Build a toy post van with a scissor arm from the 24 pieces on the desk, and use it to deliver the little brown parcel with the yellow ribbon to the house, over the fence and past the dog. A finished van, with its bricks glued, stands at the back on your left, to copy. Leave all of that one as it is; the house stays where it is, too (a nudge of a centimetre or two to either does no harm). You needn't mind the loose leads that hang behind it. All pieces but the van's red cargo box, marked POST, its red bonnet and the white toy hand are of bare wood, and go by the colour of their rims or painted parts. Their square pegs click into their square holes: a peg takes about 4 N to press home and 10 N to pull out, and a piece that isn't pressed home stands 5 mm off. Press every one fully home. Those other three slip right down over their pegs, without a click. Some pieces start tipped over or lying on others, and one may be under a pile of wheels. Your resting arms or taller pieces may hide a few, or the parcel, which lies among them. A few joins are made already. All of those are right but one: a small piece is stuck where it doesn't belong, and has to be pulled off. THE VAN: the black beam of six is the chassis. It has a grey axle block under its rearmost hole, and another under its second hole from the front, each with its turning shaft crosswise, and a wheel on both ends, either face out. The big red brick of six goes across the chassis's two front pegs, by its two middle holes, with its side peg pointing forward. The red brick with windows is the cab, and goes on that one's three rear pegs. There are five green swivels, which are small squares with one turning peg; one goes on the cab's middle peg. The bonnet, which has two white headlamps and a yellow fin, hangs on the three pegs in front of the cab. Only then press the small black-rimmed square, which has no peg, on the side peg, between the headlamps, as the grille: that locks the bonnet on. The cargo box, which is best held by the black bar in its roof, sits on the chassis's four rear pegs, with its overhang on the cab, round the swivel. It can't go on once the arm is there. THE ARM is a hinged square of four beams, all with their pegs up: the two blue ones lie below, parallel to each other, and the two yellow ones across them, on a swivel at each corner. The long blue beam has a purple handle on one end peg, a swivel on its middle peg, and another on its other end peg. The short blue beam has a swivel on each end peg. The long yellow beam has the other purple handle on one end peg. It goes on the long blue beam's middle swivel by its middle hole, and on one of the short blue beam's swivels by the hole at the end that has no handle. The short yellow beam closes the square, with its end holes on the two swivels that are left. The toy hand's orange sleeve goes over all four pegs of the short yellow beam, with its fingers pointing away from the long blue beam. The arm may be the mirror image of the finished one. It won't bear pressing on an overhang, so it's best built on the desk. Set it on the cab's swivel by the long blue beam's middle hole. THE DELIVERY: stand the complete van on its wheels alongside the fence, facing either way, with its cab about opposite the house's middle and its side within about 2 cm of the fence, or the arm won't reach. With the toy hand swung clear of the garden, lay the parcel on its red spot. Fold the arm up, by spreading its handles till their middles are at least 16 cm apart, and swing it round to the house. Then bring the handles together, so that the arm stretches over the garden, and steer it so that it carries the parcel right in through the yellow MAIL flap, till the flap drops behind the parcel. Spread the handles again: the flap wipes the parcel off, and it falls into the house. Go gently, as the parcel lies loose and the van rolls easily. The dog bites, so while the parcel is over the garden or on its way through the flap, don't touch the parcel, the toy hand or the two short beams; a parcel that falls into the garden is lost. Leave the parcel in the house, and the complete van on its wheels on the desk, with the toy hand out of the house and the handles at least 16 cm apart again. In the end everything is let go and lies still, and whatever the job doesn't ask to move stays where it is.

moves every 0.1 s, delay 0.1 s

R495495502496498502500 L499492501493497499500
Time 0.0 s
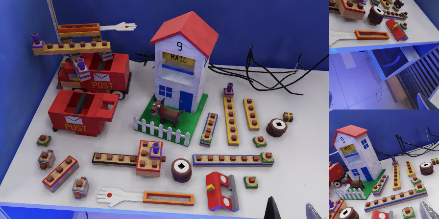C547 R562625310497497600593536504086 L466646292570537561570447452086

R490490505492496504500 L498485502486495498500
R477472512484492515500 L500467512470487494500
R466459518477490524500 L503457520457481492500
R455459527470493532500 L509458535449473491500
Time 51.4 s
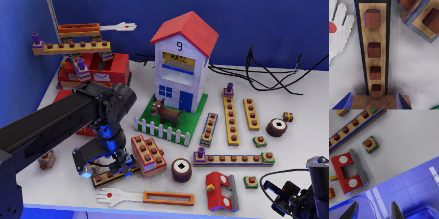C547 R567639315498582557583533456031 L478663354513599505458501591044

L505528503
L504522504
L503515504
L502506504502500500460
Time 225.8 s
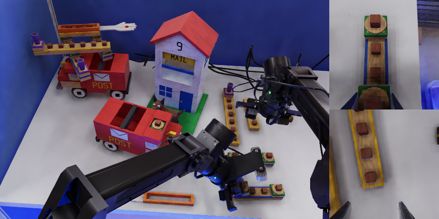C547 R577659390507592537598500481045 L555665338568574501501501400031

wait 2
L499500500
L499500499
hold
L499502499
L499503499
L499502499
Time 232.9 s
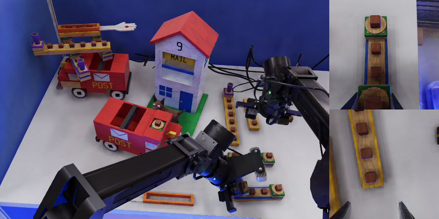C547 R577659390507592537598500481045 L554665337568573503502502400031

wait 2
L499504500
L499507500499499500490
L499508500
L500507501
L501505501
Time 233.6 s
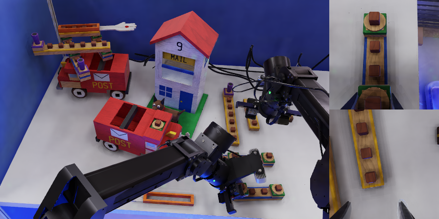C547 R577659390507592537598500481045 L554666337568574503503501400031

L501504501
L500505500
L500504500
L500504500
L500504500
L500504500
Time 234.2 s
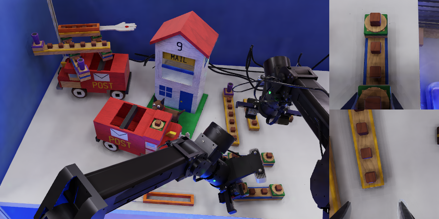C547 R577659390507592537598500481045 L554666337568573503503501400031

L499503500
L499503500
L499503500
L499503500
L499503500
L499503500
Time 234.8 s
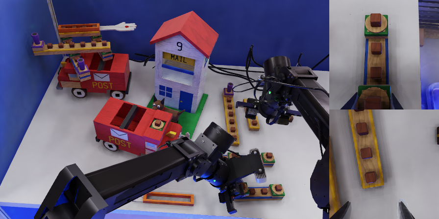C547 R577659390507592537598500481045 L555666337568573503503501400031

L499502500
L499502500
L499502499
L498502499
L498502499
L499499500
L499497499
L498494499
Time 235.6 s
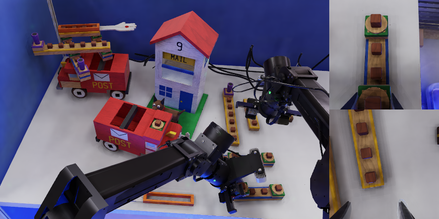C547 R577659390507592537598500481045 L555666337569573503503501400031

L499490499
L499488499
L502484500
L503485500
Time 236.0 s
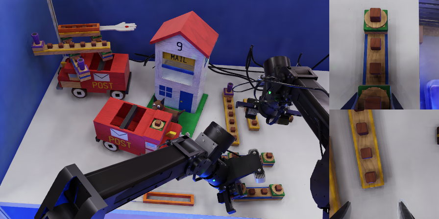C547 R577659390507592537598500481045 L553666337566575503504500400031

L504485501502501497490
L504486501502501497490
L504486501502501497490
L505486501502501497490
L505485501502501497490
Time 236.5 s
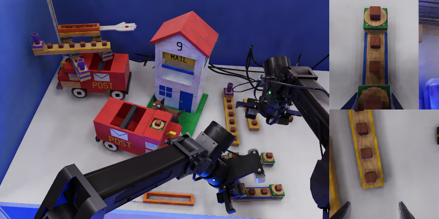C547 R577659390507592537598500481045 L553666337565576503504500400031

L504487500501501497490
L502491500
L502495500
L501497500
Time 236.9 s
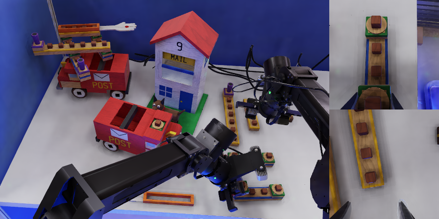C547 R577659390507592537598500481045 L554663337567574503504501400031

hold
hold
hold
L500504500
L501509500
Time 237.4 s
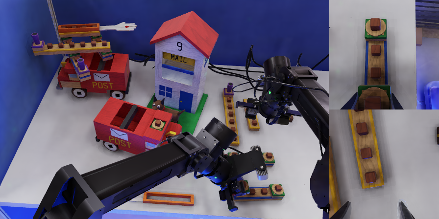C547 R577659390507592537598500481045 L554663337567574503503501400031

L501508501
L500506501
L500506500
L500506500
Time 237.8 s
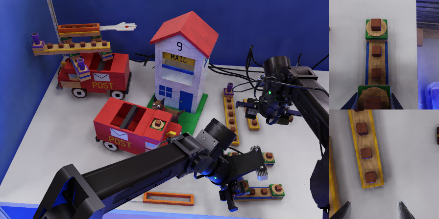C547 R577659390507592537598500481045 L555663337568573503503501400031

L500506500
L500506499
L500505499
L500503500
L499503499
L499502499
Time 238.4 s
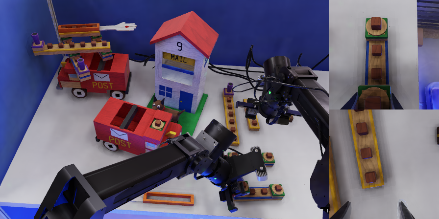C547 R577659390507592537598500481045 L555664337568573503503501400031

hold
hold
hold
L500502500
L500505500
